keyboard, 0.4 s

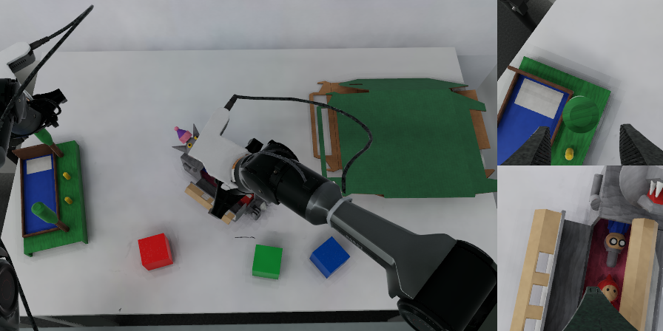R -54 734 308, -36 88 30, 48 -10 87, 0. L -387 678 391, -24 91 33, 79 -1 61, 42. Camera 850, -1 91 42, 100 1 0

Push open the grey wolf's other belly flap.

R> d8 f31 w1 k2 l1
